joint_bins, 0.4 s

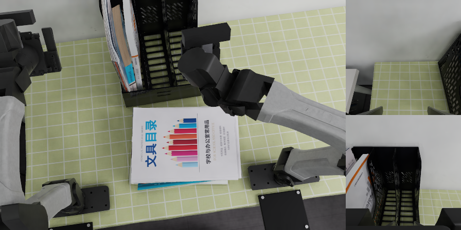R joints 56 76 70 -31 44 29, 283 -67 263, 90 9 -43, 8 -100 -3, 32. L joints 0 72 73 -43 -1 1, 333 308 241, 74 2 -68, 1 -100 -2, 74. Camera -87 31 978, 31 -4 -95, -13 -99 0

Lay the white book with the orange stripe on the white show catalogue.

152 150 144 134 151 137 108 128 128 128 128 128 128 255
